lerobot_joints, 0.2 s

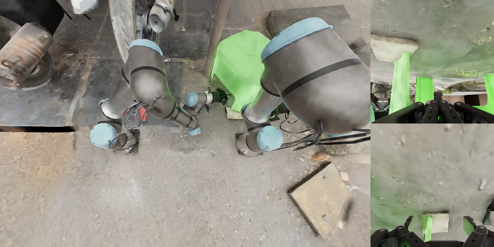R joints 11 -108 145 -91 -78 -167, 209 -489 68, 10 60 -80, -99 11 -4, 87. L joints 11 -43 110 -226 -81 -3, 314 -285 108, 33 -88 -35, 94 35 0, 0. Camera -119 0 770, 32 1 -95, 2 -100 -1
{"right_j1.pos": 11.1, "right_j2.pos": -108.3, "right_j3.pos": 144.6, "right_j4.pos": -90.9, "right_j5.pos": -77.7, "right_j6.pos": -167.1, "right_grip.pos": 99, "left_j1.pos": 10.9, "left_j2.pos": -43.4, "left_j3.pos": 109.9, "left_j4.pos": -226.0, "left_j5.pos": -81.3, "left_j6.pos": -2.9, "left_grip.pos": 0}

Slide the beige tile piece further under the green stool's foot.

{"right_j1.pos": 10.8, "right_j2.pos": -108.2, "right_j3.pos": 144.1, "right_j4.pos": -90.5, "right_j5.pos": -77.9, "right_j6.pos": -167.4, "right_grip.pos": 100, "left_j1.pos": 10.9, "left_j2.pos": -43.4, "left_j3.pos": 109.9, "left_j4.pos": -226.0, "left_j5.pos": -81.3, "left_j6.pos": -2.9, "left_grip.pos": 0}
